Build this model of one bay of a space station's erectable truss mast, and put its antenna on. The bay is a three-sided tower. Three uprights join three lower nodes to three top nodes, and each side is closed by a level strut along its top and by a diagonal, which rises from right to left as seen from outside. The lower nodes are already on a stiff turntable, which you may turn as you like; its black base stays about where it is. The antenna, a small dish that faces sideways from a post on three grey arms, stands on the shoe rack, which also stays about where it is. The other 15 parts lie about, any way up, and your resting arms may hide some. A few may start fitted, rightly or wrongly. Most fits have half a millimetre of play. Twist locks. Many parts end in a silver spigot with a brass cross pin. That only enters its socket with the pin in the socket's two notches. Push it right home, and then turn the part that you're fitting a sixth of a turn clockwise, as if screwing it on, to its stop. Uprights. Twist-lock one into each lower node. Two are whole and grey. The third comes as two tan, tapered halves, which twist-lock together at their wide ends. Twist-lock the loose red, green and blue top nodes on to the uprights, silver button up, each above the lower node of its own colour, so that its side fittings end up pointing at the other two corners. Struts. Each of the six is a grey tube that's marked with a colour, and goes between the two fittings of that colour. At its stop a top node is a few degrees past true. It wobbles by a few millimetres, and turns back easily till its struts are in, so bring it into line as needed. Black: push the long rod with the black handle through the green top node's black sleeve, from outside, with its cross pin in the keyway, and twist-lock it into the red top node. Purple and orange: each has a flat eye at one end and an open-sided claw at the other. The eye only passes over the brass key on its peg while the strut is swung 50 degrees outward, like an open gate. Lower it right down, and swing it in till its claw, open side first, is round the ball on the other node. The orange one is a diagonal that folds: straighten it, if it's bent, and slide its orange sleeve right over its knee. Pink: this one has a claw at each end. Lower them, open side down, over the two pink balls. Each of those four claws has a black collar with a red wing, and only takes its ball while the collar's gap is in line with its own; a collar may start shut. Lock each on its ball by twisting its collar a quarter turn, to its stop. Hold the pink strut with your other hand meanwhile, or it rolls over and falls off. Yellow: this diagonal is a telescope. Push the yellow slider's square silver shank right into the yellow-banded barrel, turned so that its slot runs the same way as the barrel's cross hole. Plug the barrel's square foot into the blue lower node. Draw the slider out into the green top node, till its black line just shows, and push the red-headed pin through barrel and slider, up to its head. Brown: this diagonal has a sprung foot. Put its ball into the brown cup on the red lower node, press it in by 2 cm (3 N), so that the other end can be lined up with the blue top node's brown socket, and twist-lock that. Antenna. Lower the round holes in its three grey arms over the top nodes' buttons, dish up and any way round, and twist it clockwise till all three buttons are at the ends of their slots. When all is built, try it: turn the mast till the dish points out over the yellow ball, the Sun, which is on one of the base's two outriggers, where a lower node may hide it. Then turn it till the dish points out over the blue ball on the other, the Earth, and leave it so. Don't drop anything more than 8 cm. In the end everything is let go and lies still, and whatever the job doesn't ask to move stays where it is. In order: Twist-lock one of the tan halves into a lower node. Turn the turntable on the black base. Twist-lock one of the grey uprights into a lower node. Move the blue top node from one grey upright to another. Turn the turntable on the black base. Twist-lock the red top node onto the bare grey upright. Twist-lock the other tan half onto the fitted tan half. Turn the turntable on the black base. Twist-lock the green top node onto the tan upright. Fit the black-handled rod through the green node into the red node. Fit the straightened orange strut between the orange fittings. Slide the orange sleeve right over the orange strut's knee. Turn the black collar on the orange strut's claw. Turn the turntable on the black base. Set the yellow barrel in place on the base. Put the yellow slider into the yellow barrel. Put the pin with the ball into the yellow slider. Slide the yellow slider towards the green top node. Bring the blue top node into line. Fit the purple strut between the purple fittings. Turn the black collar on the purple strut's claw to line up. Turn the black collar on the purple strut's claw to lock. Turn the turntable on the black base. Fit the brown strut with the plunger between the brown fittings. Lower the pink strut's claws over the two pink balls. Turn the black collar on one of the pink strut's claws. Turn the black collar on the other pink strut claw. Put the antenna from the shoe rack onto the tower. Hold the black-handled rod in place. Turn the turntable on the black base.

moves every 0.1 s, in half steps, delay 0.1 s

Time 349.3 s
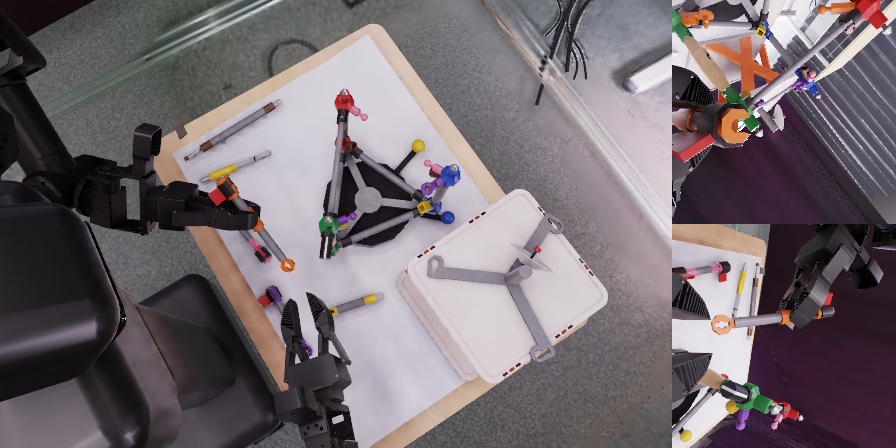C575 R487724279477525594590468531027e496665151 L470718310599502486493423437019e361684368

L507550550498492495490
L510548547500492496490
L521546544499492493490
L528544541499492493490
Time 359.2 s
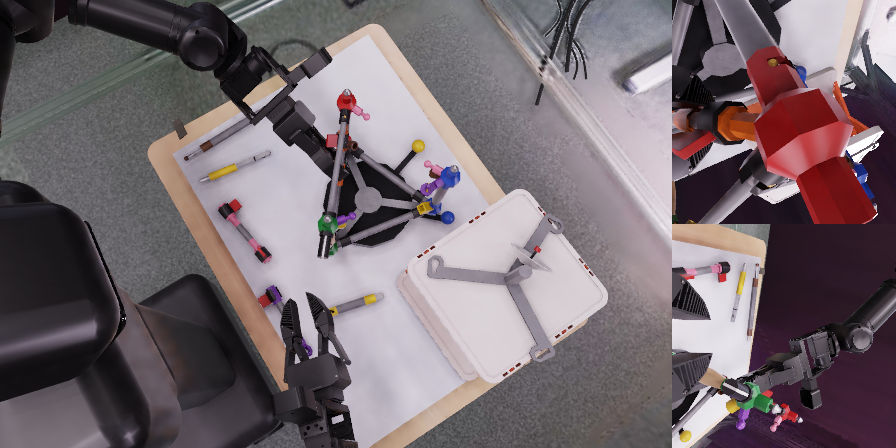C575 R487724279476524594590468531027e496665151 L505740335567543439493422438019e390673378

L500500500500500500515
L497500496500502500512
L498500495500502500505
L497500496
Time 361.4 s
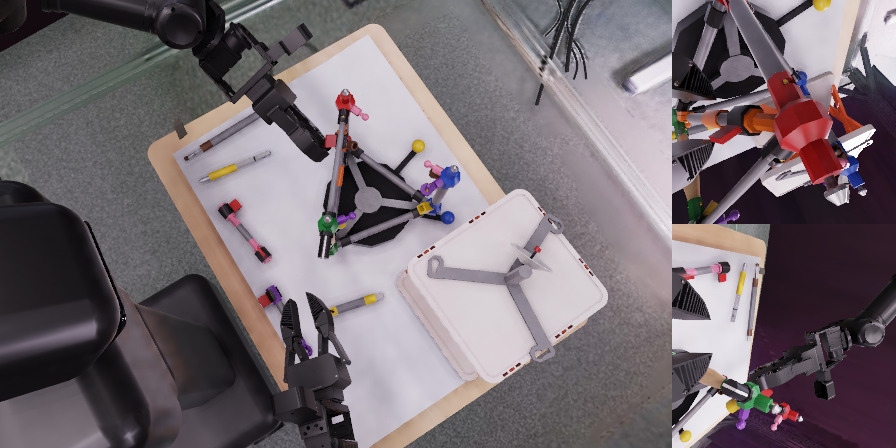C575 R487724279476524594590468531027e496665151 L497735343567543439493422437034e381668379

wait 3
L478488502514504496495
L455476498528506491495
L455468495533508486491
L461472492533510486493
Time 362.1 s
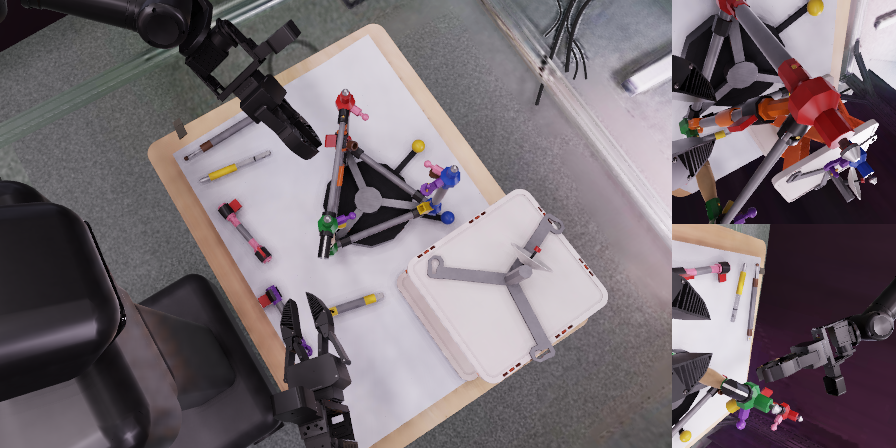C575 R487724279476524594590468531027e496665151 L491733343567548444488432428030e375665378

L473476494533510486490
L480476496532510488493
L489478496532510488490
L494482499535508487493
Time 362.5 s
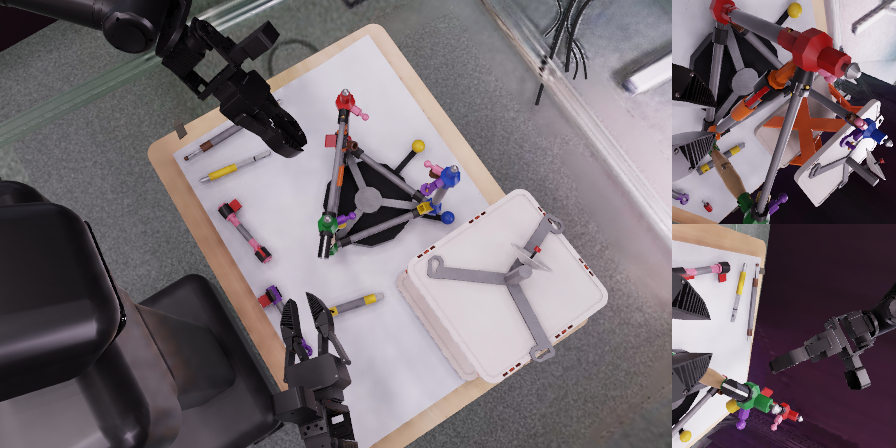C575 R487724279476524594590468531027e496665151 L485729343568555451477453415019e366660377

L498484499535508487491
L503484499532510488494
L509486500532510488493
L509488500534508489500
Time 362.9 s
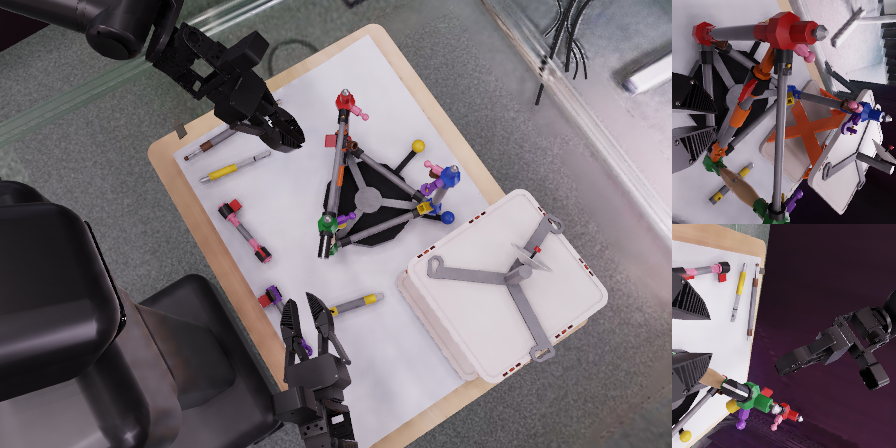C575 R487724279476524594590468531027e496665151 L486726344570560462468479408009e363659376

L510490499534508489493
L512490500533510486500
L513490501532510488500
L513492498529508489500
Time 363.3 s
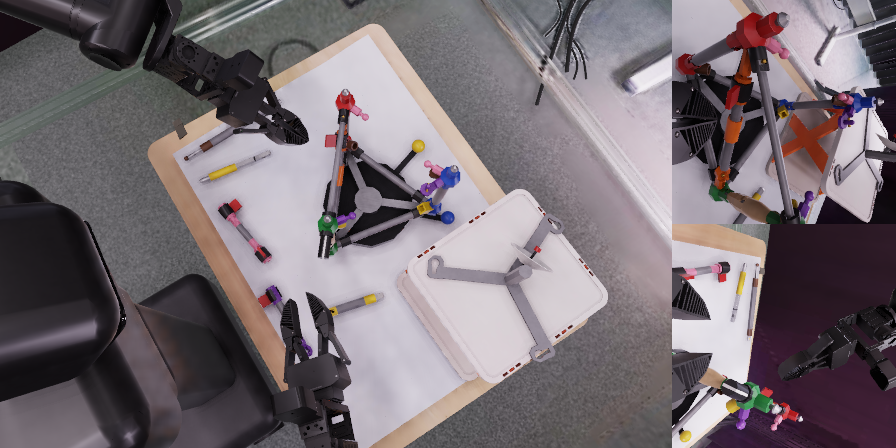C575 R487724279476524594590468531027e496665151 L488724346574562473462505408000e363658376

L507492495518506492500
L505494496520506493500
L506494501530508491500
L505492496534510489500
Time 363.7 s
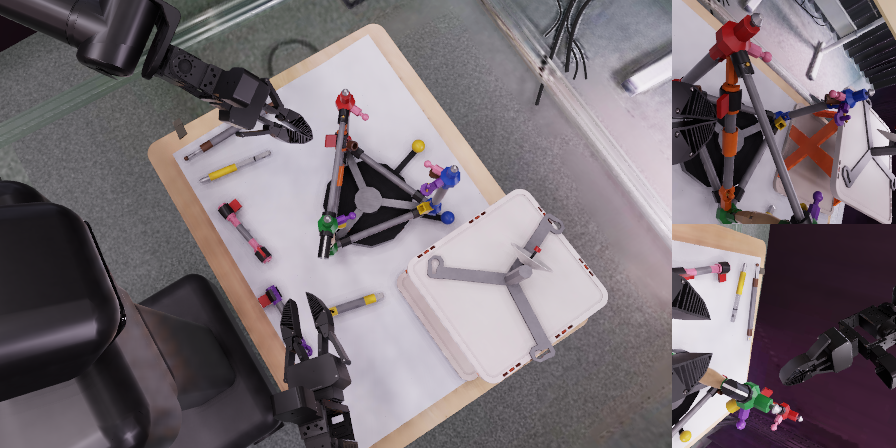C575 R487724279476524594590468531027e496665151 L490723346577561481459525412000e363658376

L501490494532510488500
L497498494517506494500
L496504495
L497504498
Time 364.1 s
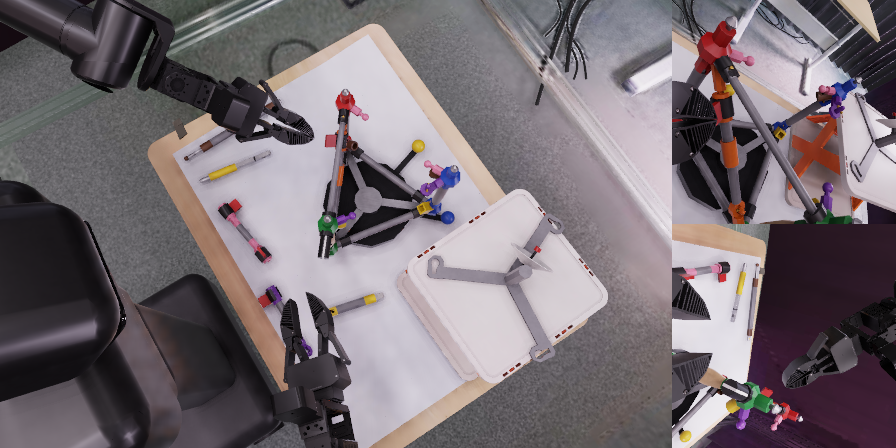C575 R487724279476524594590468531027e496665151 L491721346580559488457543421000e364659376

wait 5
L522508494
L543516489
L542520491
L530520500
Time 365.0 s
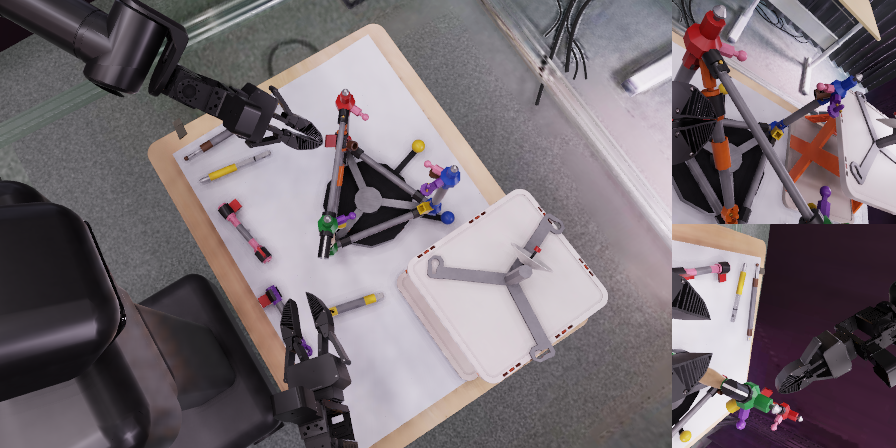C575 R487724279476524594590468531027e496665151 L495723345580559488456543421000e369661378

L513520510
L502518513
L498520515
L499522518
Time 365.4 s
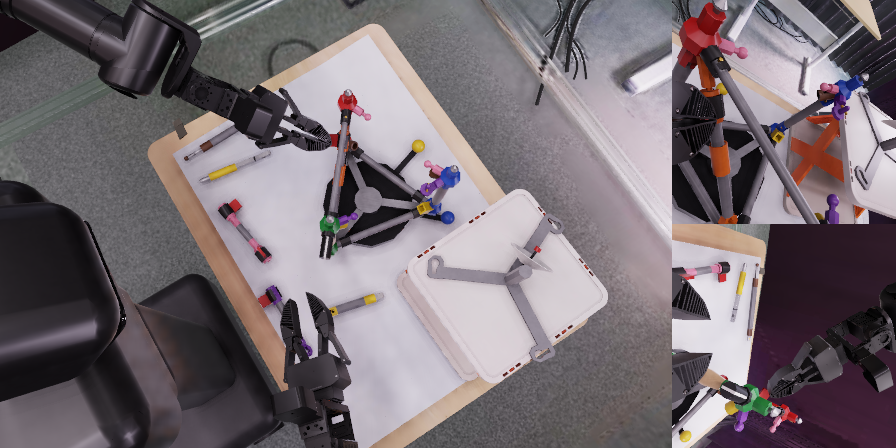C575 R487724279476524594590468531027e496665151 L498727346580559488456543421000e372662378

L502522517
L503522515
L504520514
L504520514
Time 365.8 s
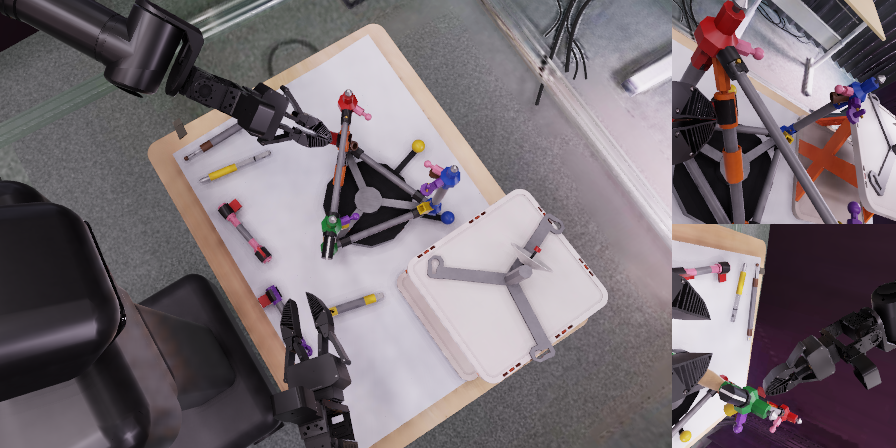C575 R487724279476524594590468531027e496665151 L498731349580559488457543421000e372663378

L506520515
L505518512
L505512507
L506510506
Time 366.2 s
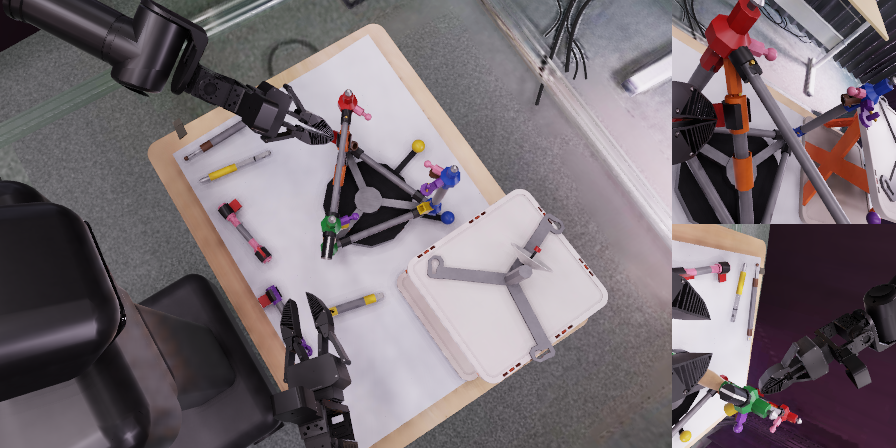C575 R487724279476524594590468531027e496665151 L499734352580559488457543421000e373664378

L506510506
L505510507
L509510505
L510508503
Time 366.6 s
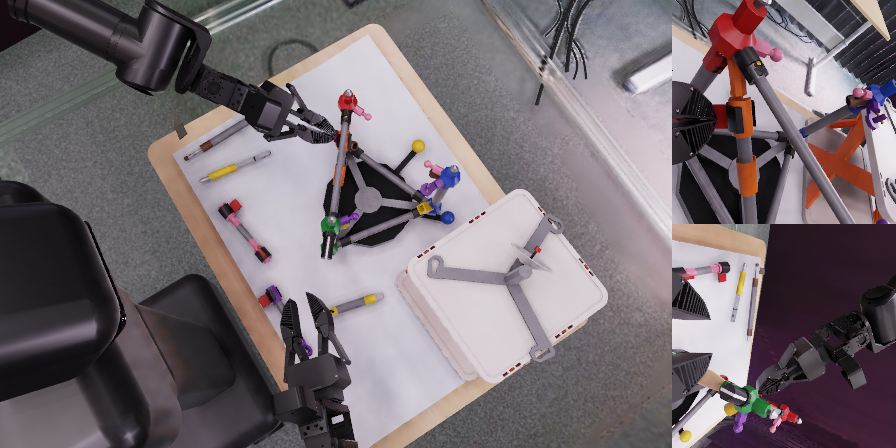C575 R487724279476524594590468531027e496665151 L500736353580559488457543421000e374665378

L506504501
L504502500
hold
hold
